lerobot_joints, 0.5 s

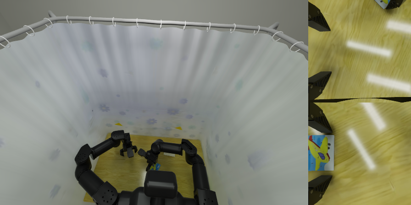R joints -81 -7 101 -83 -126 68 -43, 334 49 -3, 0 0 -100, 90 -43 0, 102. L joints -83 61 -95 -100 -14 -26 -78, 399 262 60, 0 0 -100, -37 93 0, 97. Camera -74 32 1257, 70 3 -72, 7 -100 3
{"right_j1.pos": -81.2, "right_j2.pos": -7.3, "right_j3.pos": 100.5, "right_j4.pos": -82.7, "right_j5.pos": -125.7, "right_j6.pos": 67.6, "right_j7.pos": -43.1, "right_grip.pos": 94, "left_j1.pos": -83.5, "left_j2.pos": 61.2, "left_j3.pos": -95.1, "left_j4.pos": -100.2, "left_j5.pos": -13.8, "left_j6.pos": -26.2, "left_j7.pos": -78.0, "left_grip.pos": 90}

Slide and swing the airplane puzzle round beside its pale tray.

{"right_j1.pos": -80.6, "right_j2.pos": -6.9, "right_j3.pos": 100.8, "right_j4.pos": -82.1, "right_j5.pos": -124.7, "right_j6.pos": 67.6, "right_j7.pos": -42.2, "right_grip.pos": 88, "left_j1.pos": -83.5, "left_j2.pos": 61.2, "left_j3.pos": -95.1, "left_j4.pos": -100.2, "left_j5.pos": -13.8, "left_j6.pos": -26.2, "left_j7.pos": -78.0, "left_grip.pos": 90}
